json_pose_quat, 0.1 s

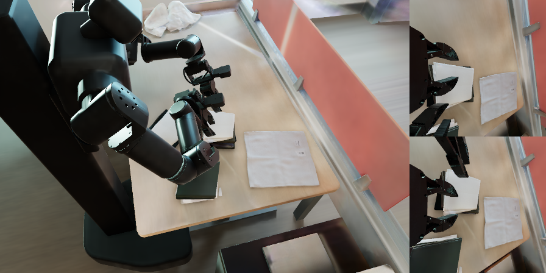R 345 77 123, 43 -1 -90, -23 -97 -10, 54. L 412 201 121, 39 -19 -90, -31 -95 6, 50. Camera 116 -663 1122, 15 57 -81, 97 -25 0
{"right": {"position": [0.345, 0.077, 0.123], "rotation": [0.021, -0.967, 0.123, -0.221], "gripper": 0.054}, "left": {"position": [0.412, 0.201, 0.121], "rotation": [0.064, 0.964, -0.148, 0.211], "gripper": 0.050}}

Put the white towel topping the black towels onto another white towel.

{"right": {"position": [0.345, 0.074, 0.089], "rotation": [0.017, -0.965, 0.140, -0.221], "gripper": 0.055}, "left": {"position": [0.432, 0.189, 0.089], "rotation": [0.063, 0.962, -0.167, 0.207]}}
